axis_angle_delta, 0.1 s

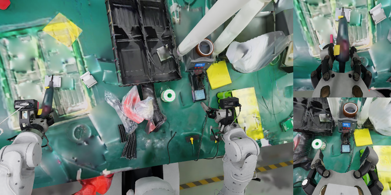R 454 -250 201, 79 11 -60, 16 -99 2, 120. L 396 502 124, 51 4 -86, 7 -100 0, 48. Camera 444 192 965, 2 -16 -99, 0 -99 16

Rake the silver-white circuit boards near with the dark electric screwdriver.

left position: -1.7 -0.1 -0.3; rotation: 0.21 0.97 0.15 0.7; gripper: 0.5
